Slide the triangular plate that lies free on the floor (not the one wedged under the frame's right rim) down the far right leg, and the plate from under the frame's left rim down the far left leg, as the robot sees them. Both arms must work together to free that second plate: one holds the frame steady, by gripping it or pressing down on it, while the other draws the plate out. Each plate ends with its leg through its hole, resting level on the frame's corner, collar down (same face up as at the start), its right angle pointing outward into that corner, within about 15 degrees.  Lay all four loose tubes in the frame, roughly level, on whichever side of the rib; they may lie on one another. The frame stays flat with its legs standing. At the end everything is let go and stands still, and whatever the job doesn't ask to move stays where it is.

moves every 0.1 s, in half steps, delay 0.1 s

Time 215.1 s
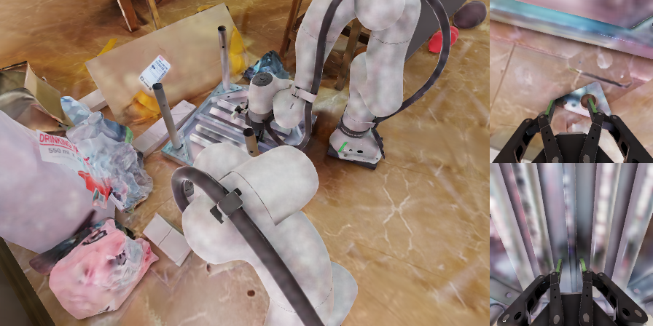C558 R513753437500600500550500587038e579595437 L464759358506598519597499475069e502604297

L499500503
hold
hold
hold
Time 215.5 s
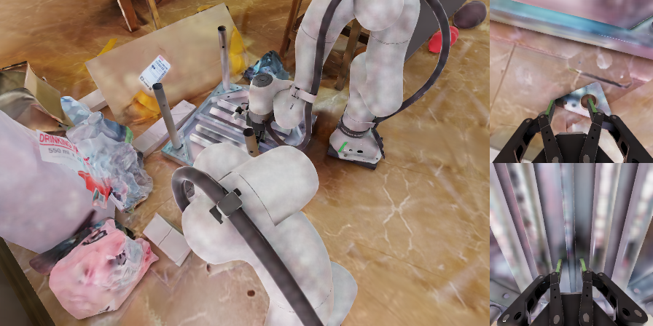C558 R514754437501600500550499587038e578596437 L464759358506598520597500475069e502604297

hold
R496478498
R494458499
R486430493499502503500 L498486501
R479406487502504503500 L498472501
R475392485505504504500 L497460499
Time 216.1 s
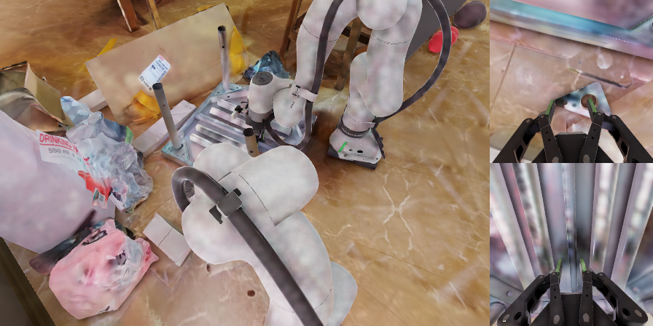C558 R513751437499600500550500587038e581595437 L464759358505598520597500475069e502603297

R459376475507506507500 L492420488502498499500
R443368466510508508500 L489384476501496497500
R425368457514508510500 L481358447501492497500
R410372450515510512500 L479346420499486498500
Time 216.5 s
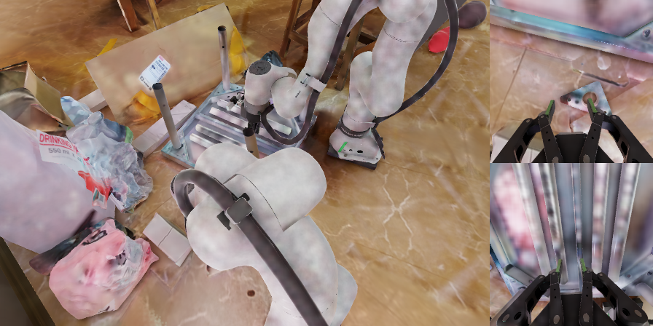C558 R506735433495600502553501585038e592591438 L462752359505597522597500476069e505600293

R434410463513508508500 L490382425497488499500
R427422460514508510500 L490394407496484498500
R419424458517510510500 L488402397496482498500
R404416447519512514540 L481396383496476498500
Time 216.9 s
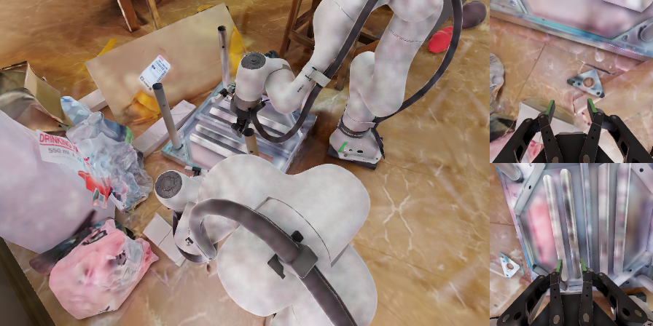C558 R495721426489599507557501582038e597590437 L457735350504597524598500481069e517593279

R392412433520512515540 L477386373496474498500
R396424433519510514540 L485390382496474498500
R406442436518508512536 L493398394496476498500
R413454443518508512524 L500408403497476499500
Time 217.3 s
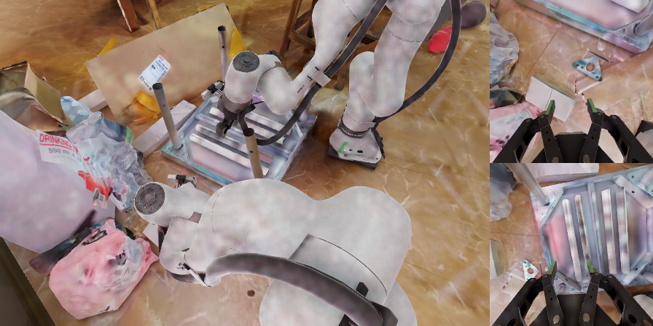C558 R482709417480597514561501580067e596591435 L451722335503597524600499492069e528590268

R435472462514506507513 L506434431496482498500
R438474458516506509500 L506438431496482498500
R439472452517504510500 L507436428494480499500
R432466440519504514500 L502430417493478497500
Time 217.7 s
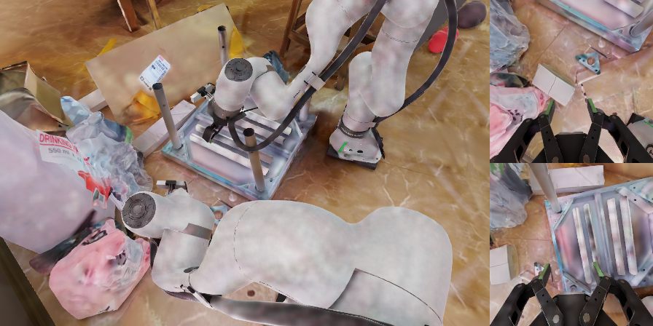C558 R473704409476595519562501578086e590592433 L449713326501597526600499500069e538590260

R446472452515504512500 L506440431494482499500
R447478444516504513500 L508434427496480498500
R448484438517502515500 L509430424497478499500
R448486427518500516500 L509424417496474498500
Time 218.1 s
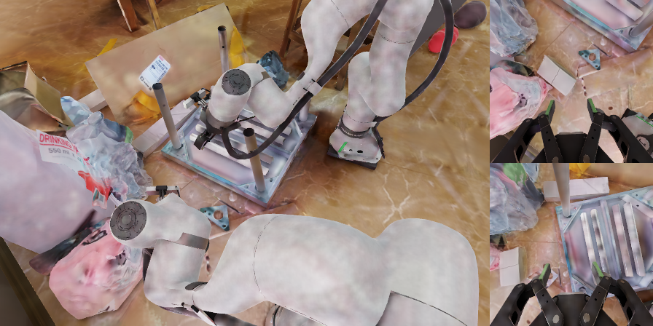C558 R467700400470592523562501578086e586593431 L447705318500597526600498508069e545591256

R456488443516502513500 L511438430496478501500
R460498438516500513500 L515434429496478501500
R461504435520500515500 L516432427497476499500
R462508422522498519500 L519426417497472499500
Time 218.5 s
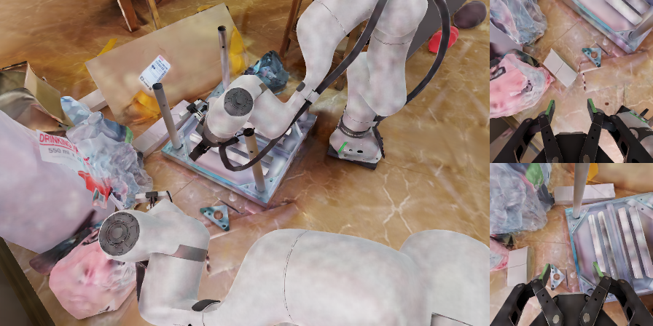C558 R464700389464589527561501579086e581595427 L447697310497596526599498516069e554593253

R467506438518500516500 L518438430497478499500
R472518437517500518500 L521434430498476501500
R471526440519500521500 L523432431498474501500
R472536434521500524500 L524426425498472501500
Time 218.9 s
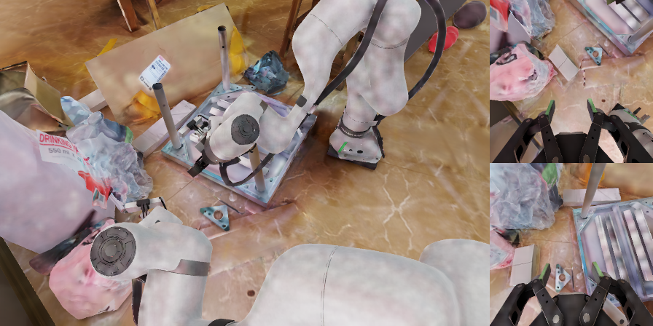C558 R462703379457585532559500581086e576598422 L447689302494596528597498525069e562596251

R477528448518500519500 L523440438498476501500
R481538450516500520500 L523448445498480501500
R482544456518500524500 L522456451497482499500
R487554456519502528500 L522460451497482499500
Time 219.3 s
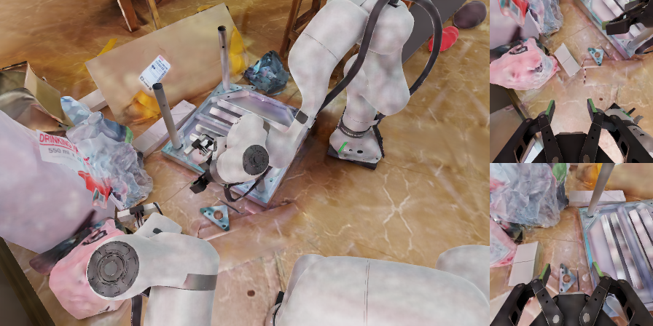C558 R463710370450579536557499582086e572602417 L448681296490595529594499534069e570600250

R486542466516502523500 L520468458496484498500
R490548468516502523500 L518476466496486498500
R489552473517500525500 L517482472496490498500
R491560477516500528500 L515486475495492496500
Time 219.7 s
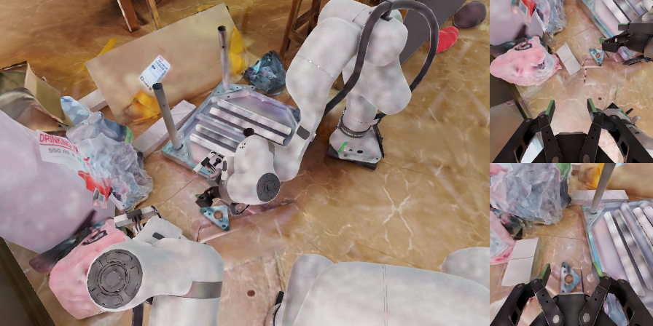C558 R465720364445573540557498582086e568607411 L449678293488595529593500537069e574602250

R489546481514500524500 L516488477495492496500
R490550482513500523500 L516488477495492496500
R489552483514500524500 L512488482496494498500
R490562482515500526500 L509488489
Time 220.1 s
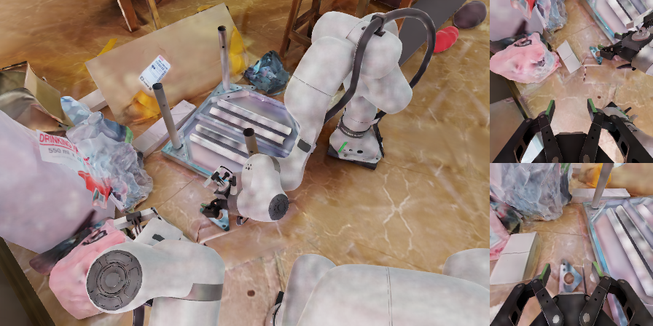C558 R468731362440567543557498582086e565612405 L450678291489596528592499539069e574603249

R487546485513500523500 L506492498
R487548485509500520500 L503498505
R482542488509498520500 L500502507
R480538492508498519500 L499504506
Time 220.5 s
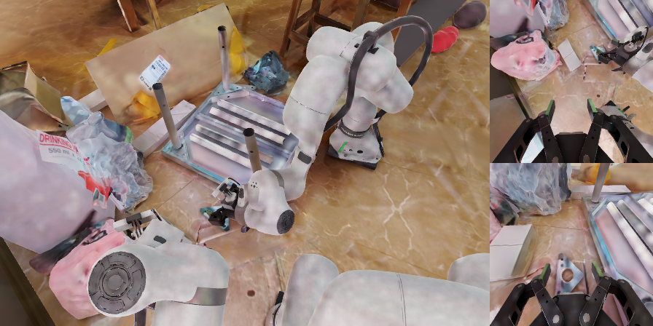C558 R471742360437563546557498582086e563617399 L451676290489596527591499541069e576604248

R479532495508498519500 L498504504
R478526493508498519500 L497504502
R476510492507498517500 L497504499
R476504492506498515500 L497504499
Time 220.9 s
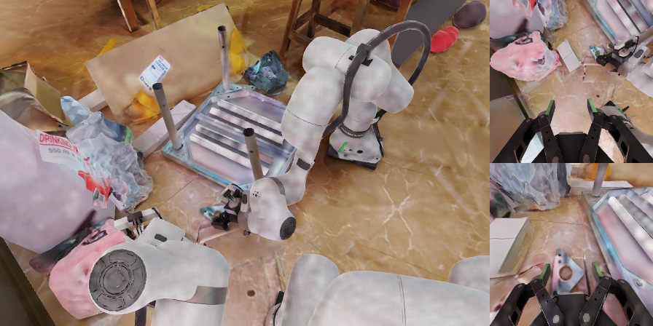C558 R473749360436561547557498582086e561622396 L451676290489596527591499540069e576604248

R474500494506498515500 L497504499
R474500494504498517500 L497504499
R475502495504498517500 L497504499
R477504494506496515500 L497504499
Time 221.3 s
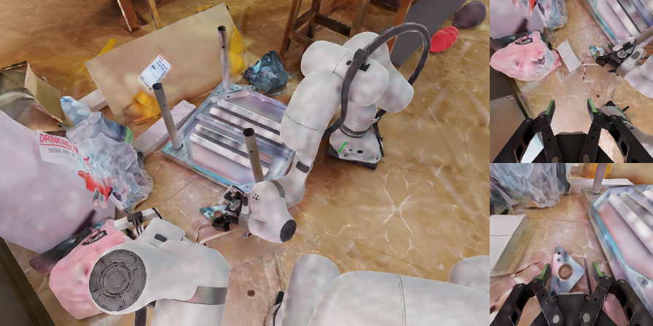C558 R473752360436560547558498582086e560624395 L451676290489596527591499540069e576604248

R477504494506496515500 L497504499
R474500494506496515500 L497504499
R474494494506498515500 L497504499
R473488492505498514500 L497502499
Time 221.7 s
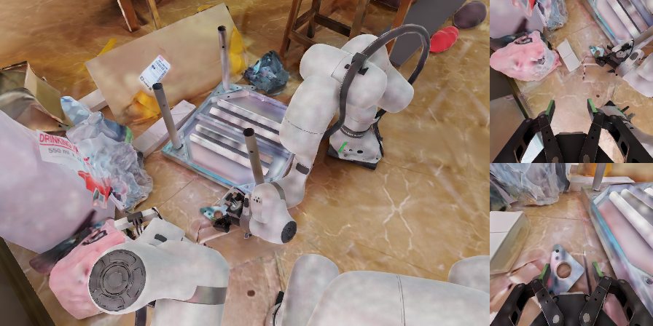C558 R474755361435560547558498582086e559625394 L451677290489596527591499540069e576604248

R473484492505498514500 L497502499
R474484494505498514500 L496500501
R474484494505496514500 L496500501
R479488495503496512500 L497498499
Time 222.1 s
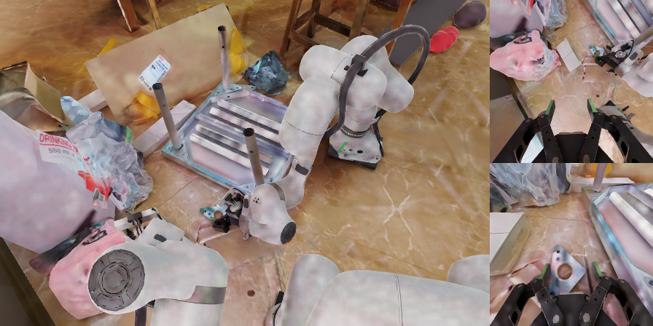C558 R472754360434558548557498582086e559626393 L451677290489596527591499540069e576604248

R487494495503498508500
R493498497
R497500499
R498500501
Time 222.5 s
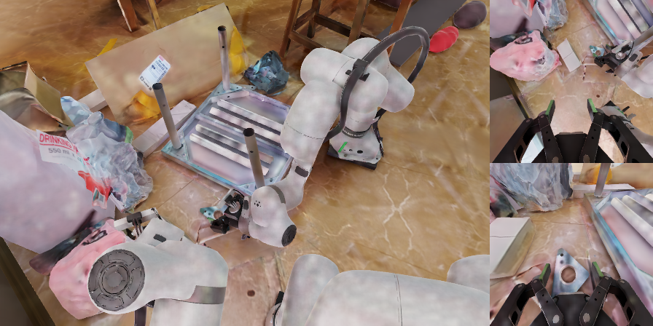C558 R470753359431555548557499582086e560627392 L451677290489596527591499541069e575604248

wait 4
R503502501500502500500
R503506501
R503510501500506500500
R504514499500506500500
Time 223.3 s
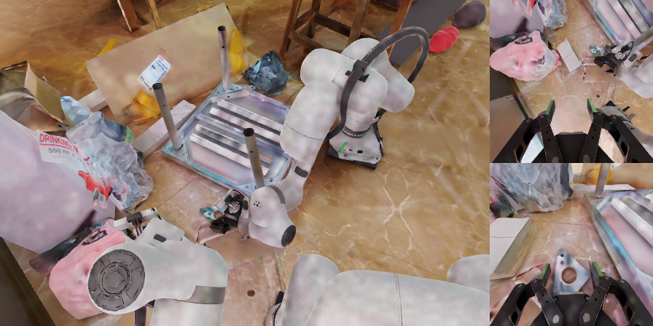C558 R470753360431554548557500582086e560627391 L451677290489596527591499541069e575604248

R505516497499508498500
R507518496499508498500
R507518496499506498500
R509516496499506498500
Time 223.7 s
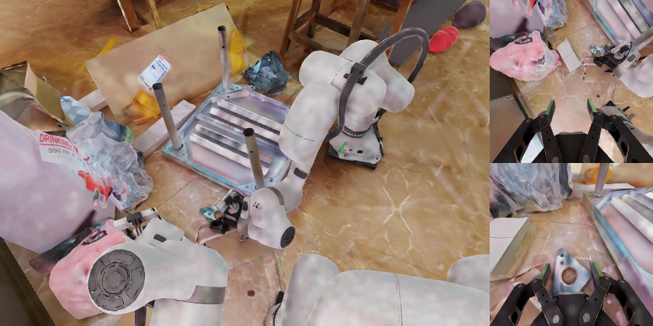C558 R469755360431554549558500582086e559628391 L451677290489596527591499541069e575604248

R511516498501506497500
R511514498
R511514498
R511514498
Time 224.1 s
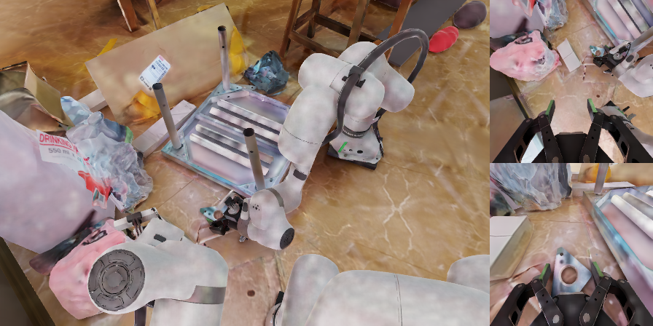C558 R470756360431554549558500581086e559630390 L451677290489596527591499541069e575604248

R511510498
R511508498
R511506498
R509504499
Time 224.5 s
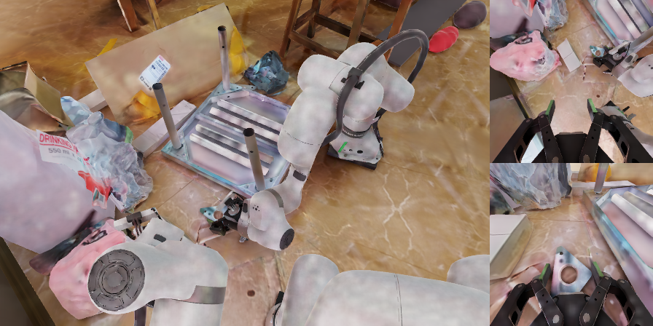C558 R470757360431554549558500581086e558630390 L451677290489596527591499541069e575604248

R509504499
R509504499
R508504497
R504502499
hold
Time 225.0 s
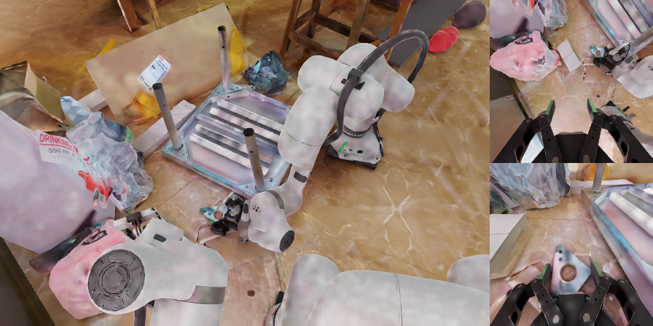C558 R471758359433554550560500580086e559631389 L451677290489596527591499541069e575604248

hold
R498502501
R498504501
R498506501
R498506501
R498506501
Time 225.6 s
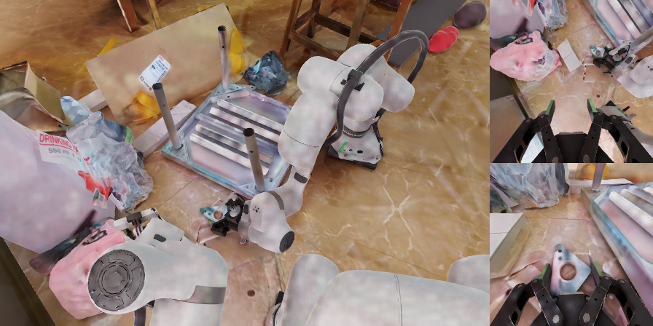C558 R471758359433554551560500580086e558631389 L451677290489596527591499540069e575604248

R497506499
R497508499
R497510499
R498512501
R500514500
R500514500
R500514500
R500514500
R500514500
R500514500
R500514500
R500514500
R500514500
R500514500
R500514500
R500514500499498498494
R500512500499498498494
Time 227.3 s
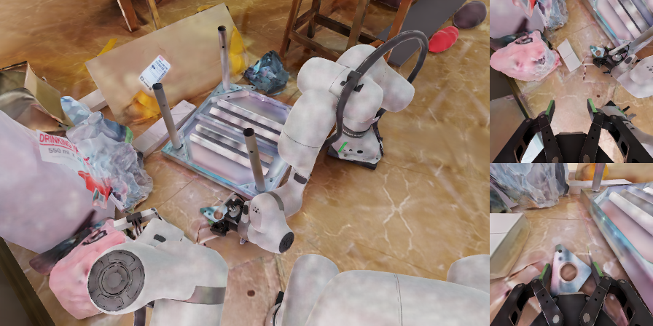C558 R471758359433554551560500580086e558632389 L451677290489596527591499540069e575604248

R500512500499498498490
R502512499499498498495
R502512499499498498495
R502512499499498498495
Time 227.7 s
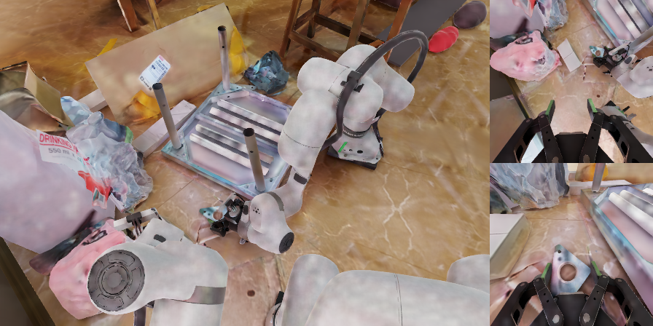C558 R471758359433553551560500580081e558632389 L451677290489596527591499540069e575604248

R502512499
R502512499
R502512499
R502512499
R502512499
R502512499499498498460
R502512499
R502512499
R502512499
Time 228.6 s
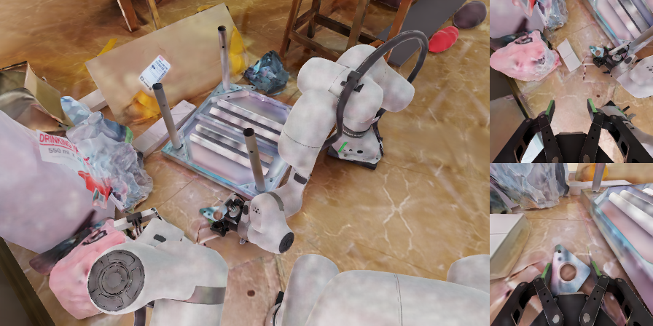C558 R471758359433553551560500580081e558631389 L451677290489596527591499540069e575604248

R502512499
R502512499
R502512499
R502512499
R502512499
R502512499
R502512499
R502512499
R502512499
R502512499
R502512499
R502512499
R502512499
R502500499
R501490497
R499474496
R498458494499496496490
R497436492498496494490
R494414492498494494490
R491392494499492491490
R492382498498490489490
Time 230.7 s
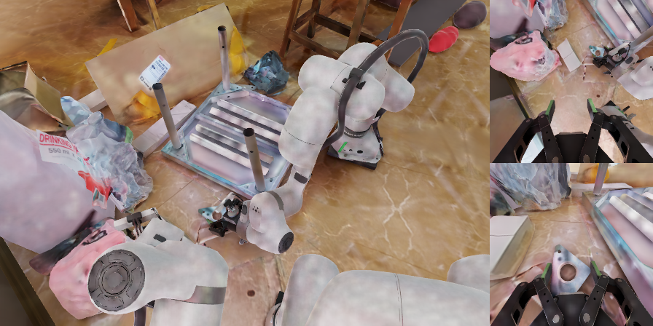C558 R469754357433554551559498580081e559629390 L451677290489596527591499540069e576604248

R490374507500488486490
R491372516500486483490
R490370524500482478490
R489372527500480478490
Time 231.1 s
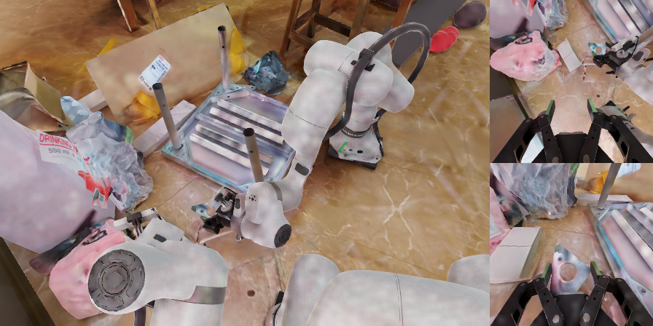C558 R465739355434557548555494583081e562621395 L451677290489596527591499540069e576604248

R487372531500478476490
R486374533500476476490
R485378535500472476490
R481382537500470476490
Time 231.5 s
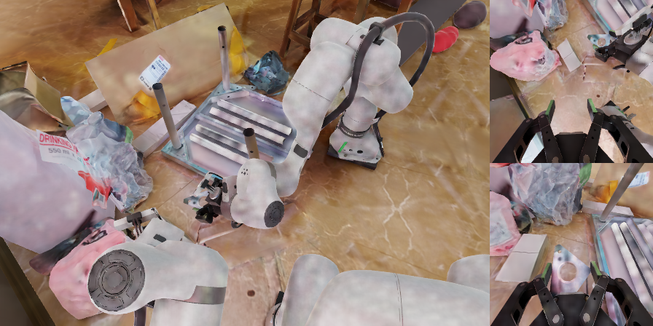C558 R460723357437565542545487588081e565612403 L451677290489596527591499540069e576604248

R481388540500468476490
R482390541501468477490
R480396542500468478490
R482398541501468480490
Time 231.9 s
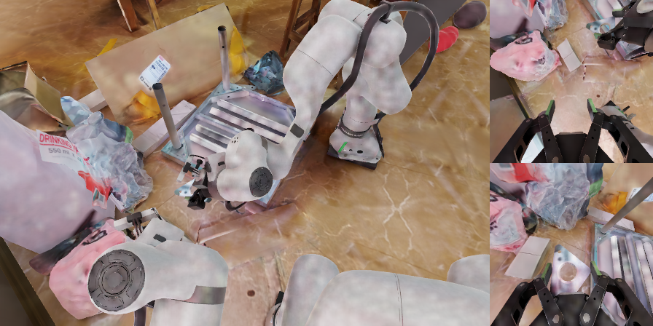C558 R454709361440573534530481594081e568606412 L451677290489596527591499540069e576604248

R480404542499466481490
R479406543500466483490
R475408546499464484490
R473410545499464484490
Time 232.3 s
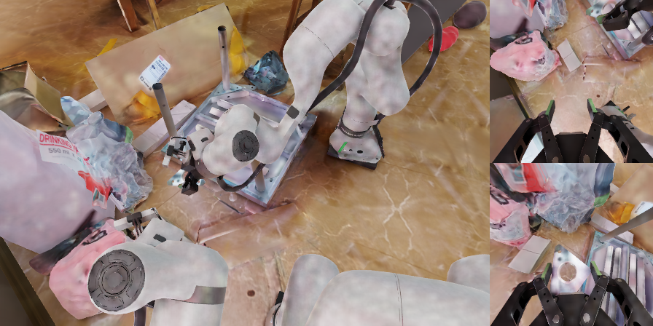C558 R449697366444579525512479597081e571602418 L451677290489596527591499540069e576604248

R469414547498464487490
R467416547498464489490
R464420546496464491490
R462422547496464491490
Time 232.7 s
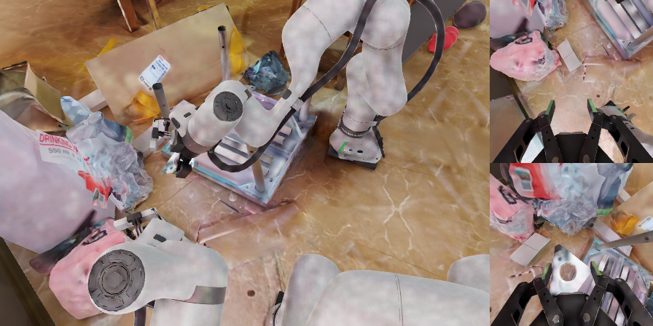C558 R444688372449585514493480598081e572600424 L451677290489596527591499540069e576604248

R462426550496464493490
R460428551496464493490
R461432553494464495490
R462434555495464496490
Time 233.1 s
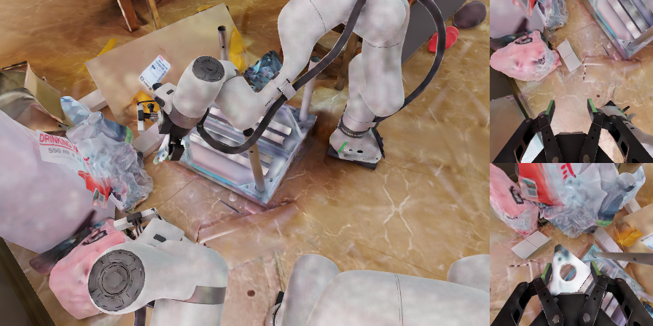C558 R437681379453588503475484595081e572599428 L451677290489596527591499540069e576604248

R462436557495462496490
R464440558495462496490
R466444560495464496490
R464448558495464496490
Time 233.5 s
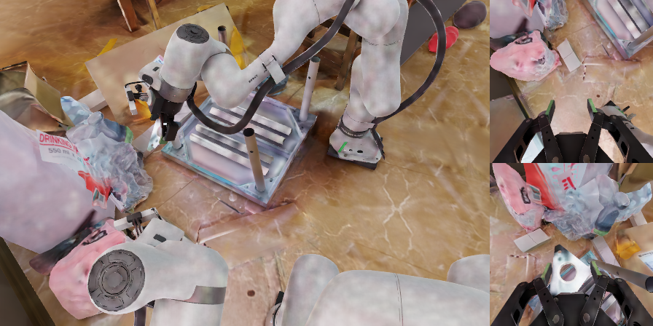C558 R431674388457590491457488589081e571600432 L451677290489596527591499540069e576604248

R464452558493464497490
R467454559492462496490
R469456562491462497490
R471456563490462500490
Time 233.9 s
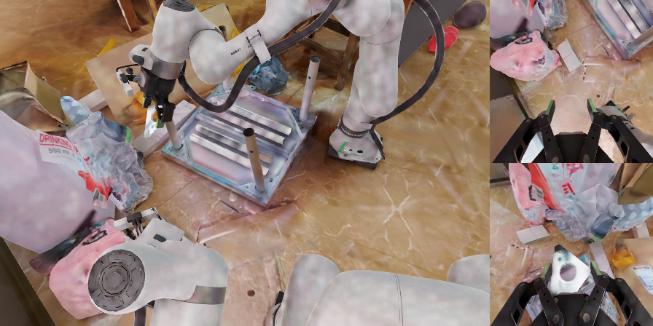C558 R427669397462590480441493580081e568601436 L451677290489596527591499540069e576604248

R473456564490464500490
R477458566488464501490
R480460567488464501490
R482460570488462503490
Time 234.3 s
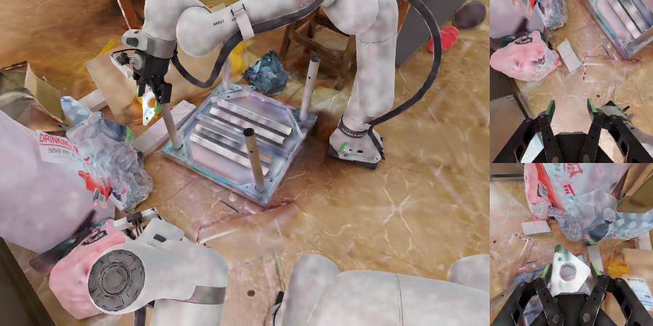C558 R423666407468589469427497569081e564603441 L451677290489596527591499540069e576604248

R486466568486464505490
R487470567486466505490
R490476560486470505490
R492480552489474505490
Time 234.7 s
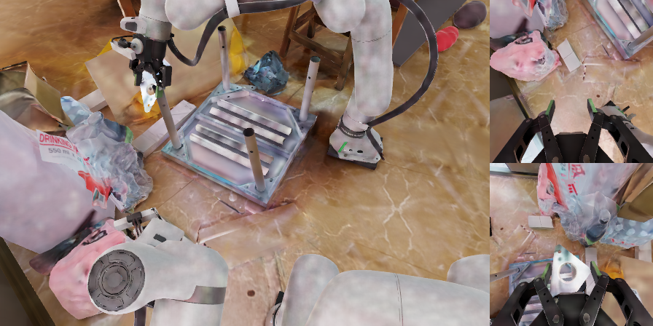C558 R422664418473587459416500555081e560607447 L451677290489596527591499540069e576604248

R494480533491480504490
R497486524493484504490
R500490517493488504490
R501492516495488503490
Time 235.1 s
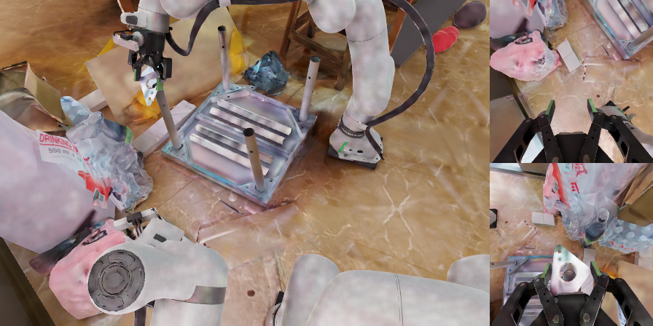C558 R420664424476585453412501547081e557610451 L451677290489596527591499540069e576604248

R504490517494490502490
R504490517494492502490
R503492515495494503490
R503494515495494503490
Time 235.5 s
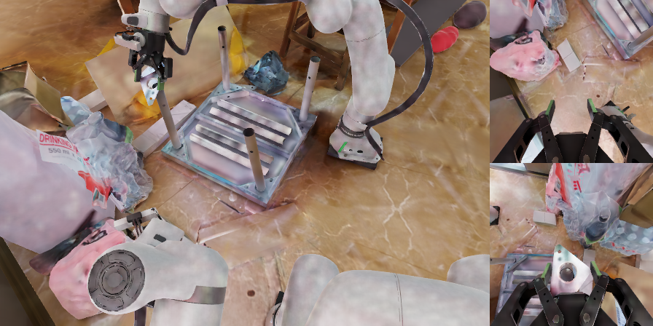C558 R420666426478584451410501543081e555611453 L451677290489596527591499540069e576604248

R503494512497494502490
R504488509
R506484505
R505480504
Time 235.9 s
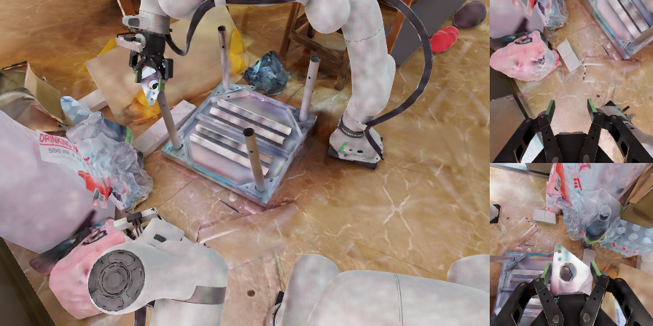C558 R420668427478584450409501541081e555612454 L451677290489596527591499540069e576604248

R506478505
R506480505
R506480505
R506482505
R505486504
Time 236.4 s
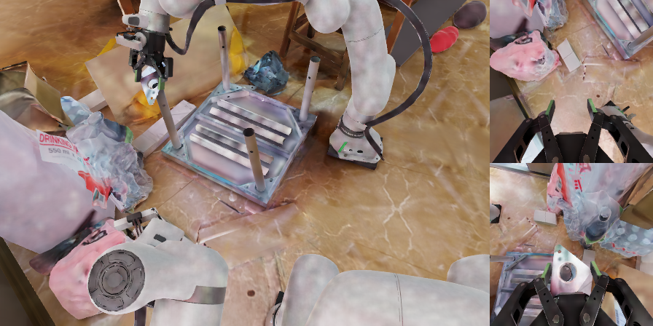C558 R420667428478583449409501541081e555612454 L451677290489596527591499540069e576604248

R504492502
R503498498
R503500498
R503500498
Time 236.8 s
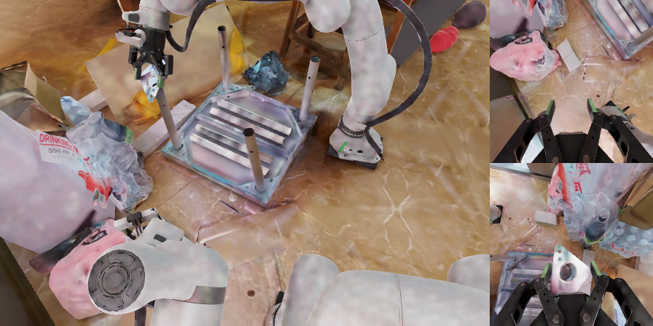C558 R420665428478583448408501540081e555612455 L451677290489596527591499540069e576604248

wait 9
R503504501
hold
hold
hold
hold
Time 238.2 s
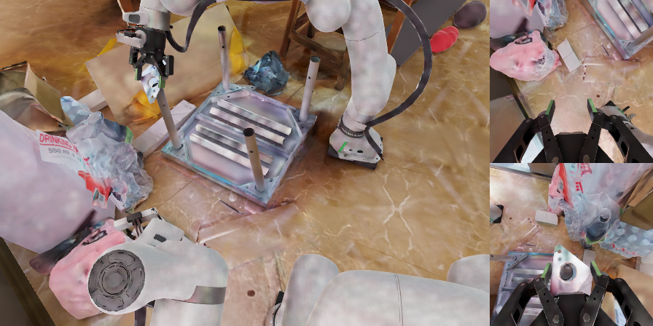C558 R421666428479583448408501540081e555612454 L451677290489596527591499540069e576604248

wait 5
R496506491
R497512485501502502490
R498514482
R497516485
R499518488
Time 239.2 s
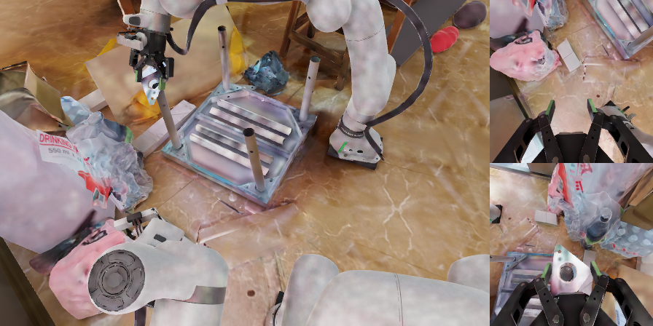C558 R421667426478583449409501540081e556611454 L451677290489596527591499540069e576604248

R498516494501504502490
R499516498
R500516500
R501512502
